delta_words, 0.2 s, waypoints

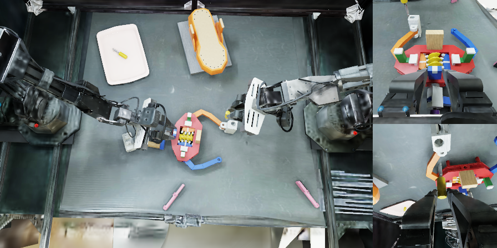R 133 801 266, -43 90 6, -23 -4 -97, 12. L -35 872 225, 85 51 -14, -16 0 -99, 21. Camera 937, 1 96 28, 100 -1 0

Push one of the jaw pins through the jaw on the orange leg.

R left 7 down 1 near 6 tipaway 3 ccw 4 tipleft 2 close 12 L right 0 close 21
